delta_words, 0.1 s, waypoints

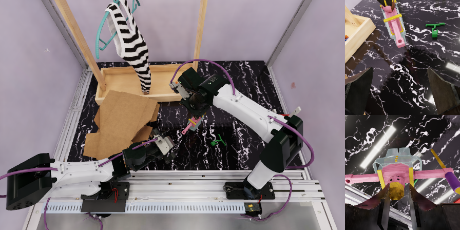R 90 674 396, -15 94 31, 72 -11 69, 28. L -14 712 299, 79 16 60, 55 26 -79, 88. Camera 853, -1 86 51, 100 2 0

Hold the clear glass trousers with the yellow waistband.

R right 5 up 12 tipaway 4 ccw 20 tipleft 2 close 19 L right 0 tipaway 0
